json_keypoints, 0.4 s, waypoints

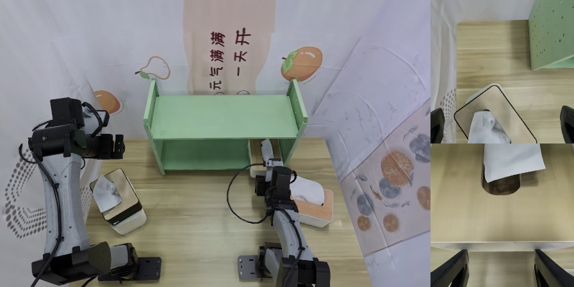R 293 -250 98, 76 -1 -65, -1 -100 1, 58. L 281 271 327, 51 -1 -86, -1 -100 0, 98. Camera -135 -37 951, 57 -2 -82, -2 -100 1
{"right": {"points": [201.4, -248.8, 176.4, 293.0, -211.2, 98.2, 292.3, -289.0, 98.7]}, "left": {"points": [220.0, 272.1, 430.4, 279.9, 211.8, 327.1, 281.6, 330.0, 326.7]}}

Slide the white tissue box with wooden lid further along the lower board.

{"right": {"points": [255.5, -262.3, 186.3, 350.2, -223.5, 112.4, 350.3, -302.1, 112.9]}, "left": {"points": [219.9, 272.1, 430.4, 279.8, 211.7, 327.1, 281.5, 329.9, 326.7]}}
